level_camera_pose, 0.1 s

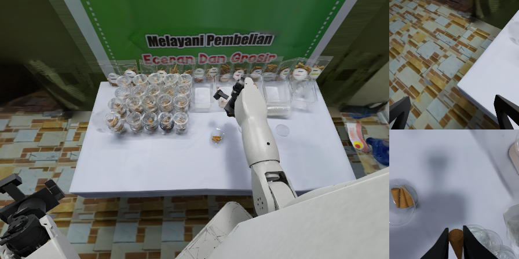R 169 791 535, -12 99 8, 53 0 85, 15. L -490 604 117, -59 61 54, 74 14 65, 89. Base. Head -43 60. Camera 912, -1 87 49, 100 1 0
R542698384488599508553500585015 L377651279441561554574514565089 B500500500 E500500

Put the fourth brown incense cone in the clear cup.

R539698380487599508550500586010 L377651279441561553574514565089
